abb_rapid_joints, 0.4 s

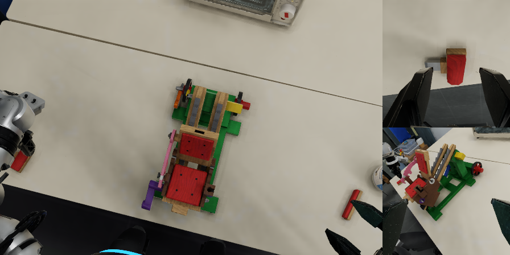R joints -99 -124 108 11 100 17 85, 206 -273 221, 52 82 -25, 68 -57 -46, 81. L joints -84 76 -88 30 -18 76 -77, 219 353 42, -25 6 -97, -26 -97 1, 48. Camera 143 -40 808, 25 6 -97, 23 -97 0
T_ROB_R: MoveAbsJ [-99.2,-124.2,107.8,10.6,100.0,16.9,85.1], vmax, fine, tool0;
T_ROB_R: g_MoveTo 81.1;
T_ROB_L: MoveAbsJ [-84.3,76.1,-87.8,30.0,-18.2,76.0,-77.3], vmax, fine, tool0;
T_ROB_L: g_MoveTo 47.5;

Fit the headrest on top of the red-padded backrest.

T_ROB_R: MoveAbsJ [-99.2,-124.2,107.8,10.6,100.0,16.9,85.0], vmax, fine, tool0;
T_ROB_R: g_MoveTo 81.8;
T_ROB_L: MoveAbsJ [-78.6,75.6,-82.4,29.7,-21.9,75.6,-70.7], vmax, fine, tool0;
